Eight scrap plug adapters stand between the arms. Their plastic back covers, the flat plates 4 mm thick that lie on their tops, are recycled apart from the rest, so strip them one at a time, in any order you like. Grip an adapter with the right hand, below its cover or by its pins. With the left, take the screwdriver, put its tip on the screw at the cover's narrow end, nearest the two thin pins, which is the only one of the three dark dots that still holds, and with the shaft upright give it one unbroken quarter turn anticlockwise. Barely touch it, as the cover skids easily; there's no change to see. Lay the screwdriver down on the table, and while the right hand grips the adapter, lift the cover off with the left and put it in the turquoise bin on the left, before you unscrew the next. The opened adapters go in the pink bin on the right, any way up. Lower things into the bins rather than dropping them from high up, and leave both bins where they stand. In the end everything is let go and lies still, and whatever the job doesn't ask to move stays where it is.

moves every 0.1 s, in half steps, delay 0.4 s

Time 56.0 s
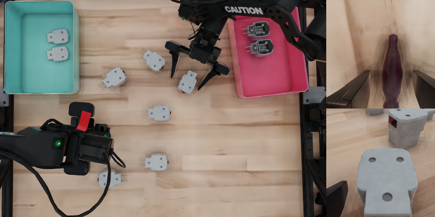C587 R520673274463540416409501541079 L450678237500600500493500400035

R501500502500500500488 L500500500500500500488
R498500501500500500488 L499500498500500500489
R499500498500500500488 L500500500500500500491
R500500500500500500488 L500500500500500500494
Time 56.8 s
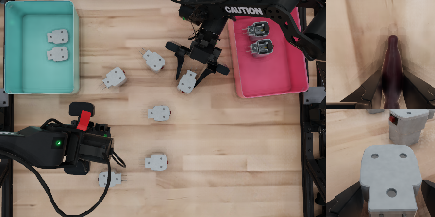C587 R520674274462540416409500541047 L450678237500600500493500400017

R500500500500500500494
R500500500500500500494
R500500500500500500504
hold
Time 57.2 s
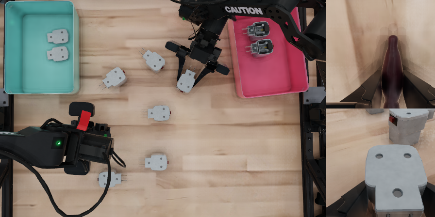C587 R520673274462540416409500541042 L450678237500600500493500400017

hold
L500466500
L498430501
L512410508498502490500
L526410514498502481500
L559410532496504458500
L582410549495506441500
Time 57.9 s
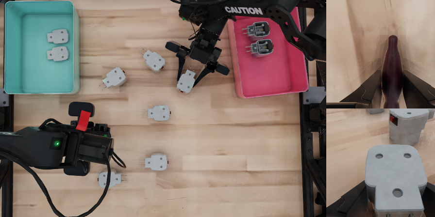C587 R520674274462540416409500541042 L450672237500600500493500400017

L595408558493506431500
L594408556492506429500
L594410556493508431500
L594410556494508430500
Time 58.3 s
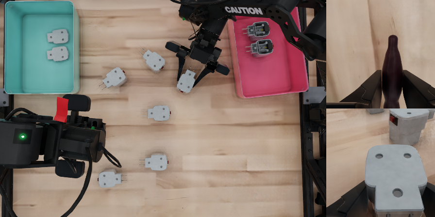C587 R520674274462540416409500541042 L461655242525597496491499400017

L597420559491512432500
L600432560488516435500
L603448563486522440500
L606462564488526444500
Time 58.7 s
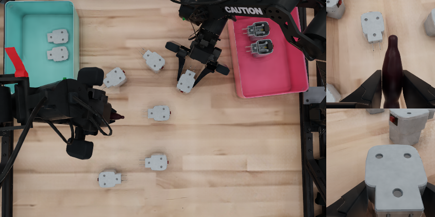C587 R520674274462540416409500541042 L477640252562578489486498401017

L610468566486528445500
L610472568484530446500
L595482558486526454500
L578496550489522461500
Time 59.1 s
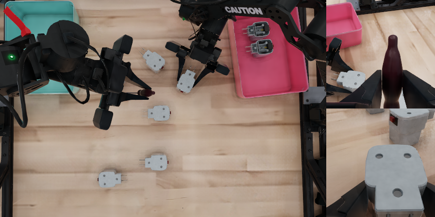C587 R520674274462540416409500541042 L498629264587542474473497404017

L546520528494512478500
L518538510498504490500
L503538503
L501532502
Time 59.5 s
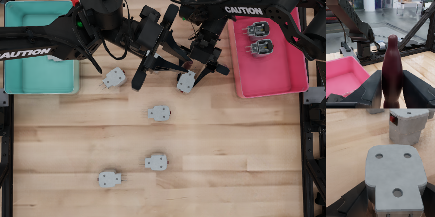C587 R520674274462540416409500541042 L521626278589504454454499411017

L501512502
hold
hold
L501496502
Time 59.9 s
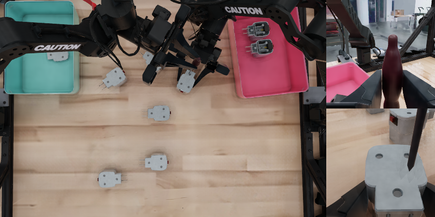C587 R520674274462540416409500541042 L523633279588500452452499412017

L502496499
hold
L503500501
L504506500
L506508499
L507508497
L504508498
L502512499
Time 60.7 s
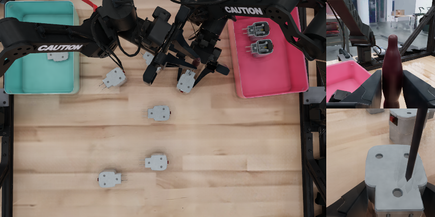C587 R520674274462540416409500541042 L523634279588500452452500412017

L500510500
hold
hold
hold
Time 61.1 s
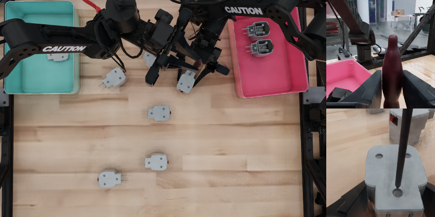C587 R520674274462540416409500541042 L524636279588500452452500412017

hold
L501502502500490500500
L501500502500478500500
L499500503498468501500
L499500503498464501500
L500500504497460499500
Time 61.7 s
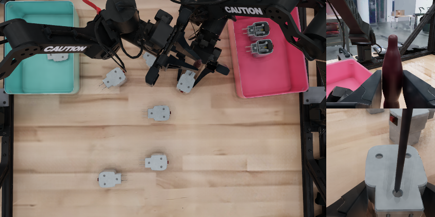C587 R520674274462540416409500541042 L524636279588499453453500412017

L502500504497458499500
L500500504497456499500
L499500503497454499500
L497500503497450499500
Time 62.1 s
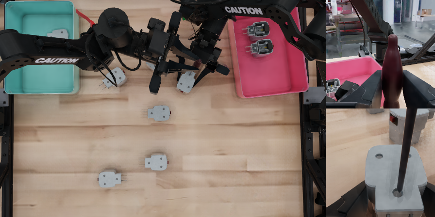C587 R520674274462540416409500541042 L524636279596500473473500404017

L498500505496448500500
L498502505496448500500
L497500503497448499500
L497500503497448499500
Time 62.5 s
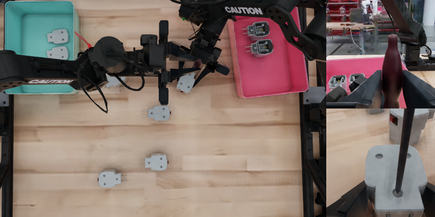C587 R520674274462540416409500541042 L524636280600499504504500400017

L498500505497446499500
L497500503496448500500
L496500506496448502500
L497500503498450501500
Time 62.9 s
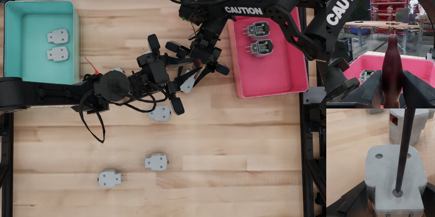C587 R520674274462540416409500541042 L524636281592499539539499408017

L498502501497452499500
L495502502497454499500
L495500502498456501500
L496500502498460501500
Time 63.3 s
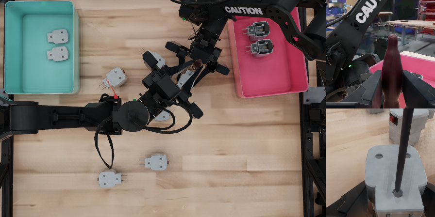C587 R520674274462540416409500541042 L524636281572500569569499428017

L498500501498462501500
L498502501497466499500
L498500501497470499500
L498500501500482500500
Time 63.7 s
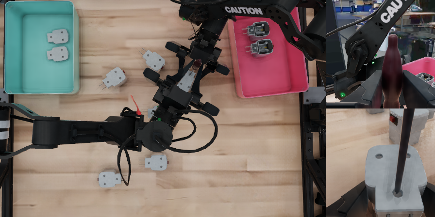C587 R520674274462540416409500541042 L523636281544500590590499456017

L498500501500494500500
hold
hold
hold
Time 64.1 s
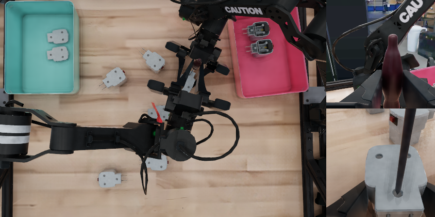C587 R520674274462540416409500541042 L523636282527500596596498473017

hold
hold
hold
hold
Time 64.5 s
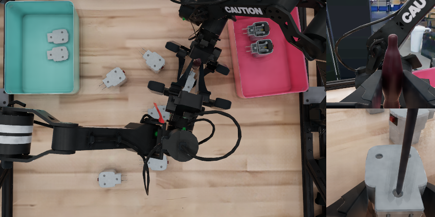C587 R520674274462540416409500541042 L523636282525500597597498475017

hold
L500476500
L497448499
L481446487494510505500
L463456477484520509500
L436488457473536517500
L418506445464546523500
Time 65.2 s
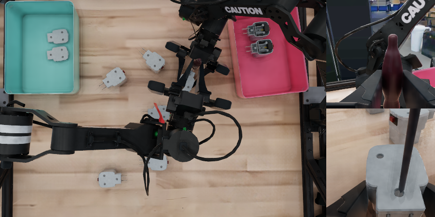C587 R520674274462540416409500541042 L523634282525501597597500475017

L408510439461552526500
L408510439461552526500
L410516438462552528500
L411522440466550531500
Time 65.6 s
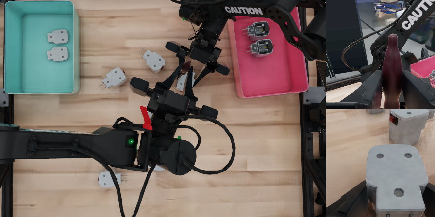C587 R520674274462540416409500541042 L511628274544521587589504454017

L414532442469546538500
L418542445473544543500
L421554448478542548500
L424562449481542550500
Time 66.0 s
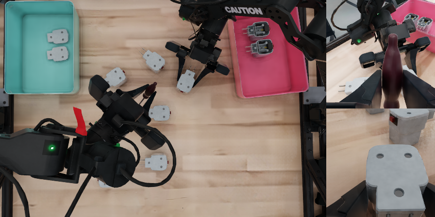C587 R520674274462540416409500541042 L493631262562552558567504426017

L425566451483542554500
L423568452486540555500
L423568452486540555500
L423568452486540555500
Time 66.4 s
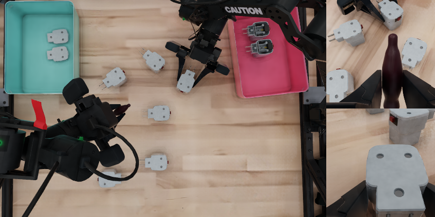C587 R520674274462540416409500541042 L478639253555577533544507410017

L429568455484538551500
L433568460487536548500
L456572472490524531500
L477574484494512516500
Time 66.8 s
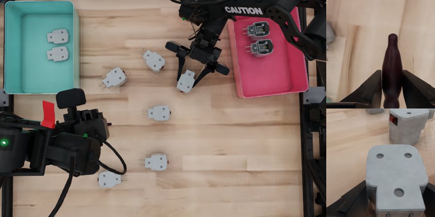C587 R520674274462540416409500541042 L462653244528595511515508401017

L493568494498504505500
L501556497
L504538498
L502524499
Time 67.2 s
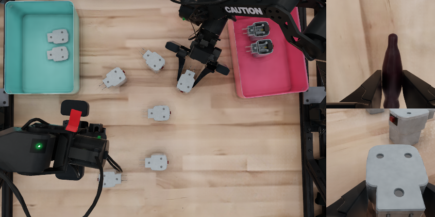C587 R520674274462540416409500541042 L450669237500600500493500400017

L502510499
hold
hold
hold
